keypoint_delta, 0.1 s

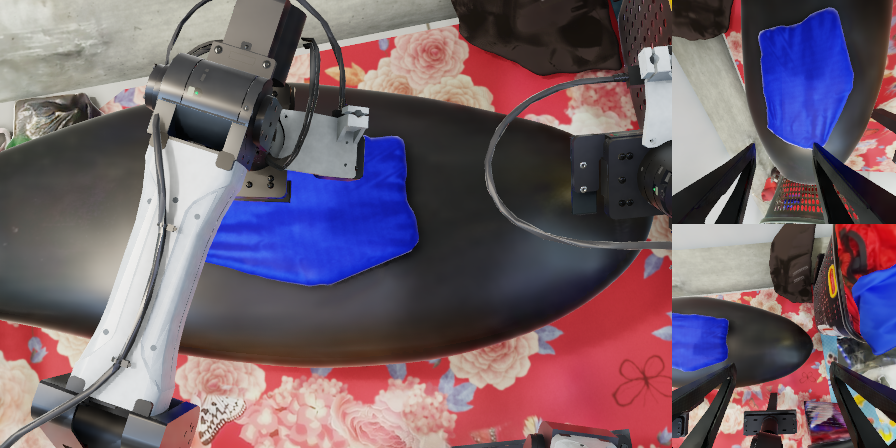R 264 730 258, -3 86 51, 99 -2 10, 98. L -69 805 285, 7 98 20, -4 20 -98, 59. Camera 1237, 0 97 26, 100 0 0

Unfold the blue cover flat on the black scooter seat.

R500500500 L501493489503501500502496508
